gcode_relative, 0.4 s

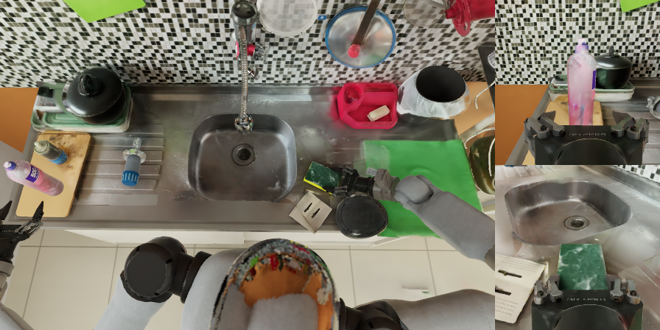R 430 -117 110, 13 78 -62, 99 -17 0, 67. L 37 732 245, 93 28 -26, 29 -96 0, 93. Camera 26 38 1139, 34 11 -94, 30 -95 0

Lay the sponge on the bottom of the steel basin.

T1 G91 G1 X0.9 Y13.8 Z39.1 A2.1 B-0.4 C-1.5 S50.1
T2 G91 G1 X-1.0 Y-0.3 Z0.4 A0.0 B0.0 C0.0 S93.2
